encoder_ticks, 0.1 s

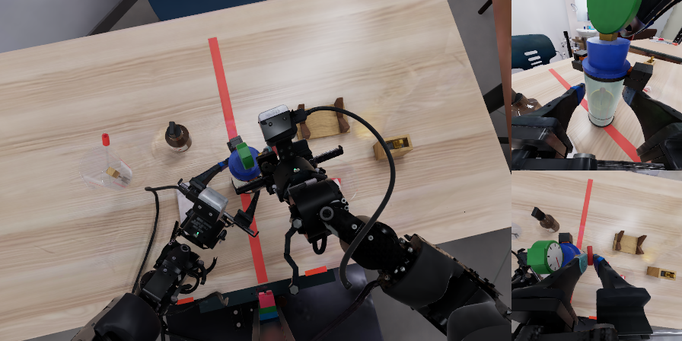R joints 12 20 -41 108 11 -35 -67, 306 -54 164, 61 9 -78, 17 -99 2, 8. L joints -16 -20 66 49 -29 -5 -46, 295 0 93, 69 -72 -6, -72 -69 0, 60. Camera 148 15 779, 21 -5 -98, -21 -98 1
2187,2279,1579,3276,2175,1648,1280,8,1864,1816,2800,2600,1721,1993,1520,60

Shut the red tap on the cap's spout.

2184,2275,1584,3273,2177,1643,1283,0,1864,1816,2800,2600,1721,1993,1520,25
